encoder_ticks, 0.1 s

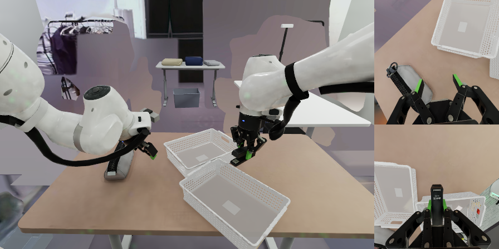R joints 13 -9 17 -131 4 122 82, 426 -163 135, 0 0 -100, -80 -60 0, 31. L joints -21 -15 -1 -156 -1 171 16, 477 215 103, 45 -20 -87, -55 -83 -9, 88. Camera -155 61 545, 89 -2 -45, -2 -100 1
2193,1947,2244,562,2096,3438,2982,31,1811,1879,2032,277,2034,3989,2227,88

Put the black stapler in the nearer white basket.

2205,1918,2254,528,2112,3444,2982,0,1811,1879,2032,277,2034,3989,2227,88
